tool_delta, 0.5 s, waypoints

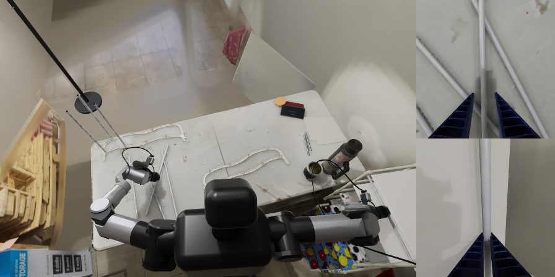R 882 1258 236, 84 50 20, 50 -86 8, 11. L -354 1370 474, 13 94 32, 98 -7 -19, 33. Camera 1447, -2 88 47, 100 2 0

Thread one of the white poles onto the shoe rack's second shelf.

R502500501500500500489 L500500500500500500501
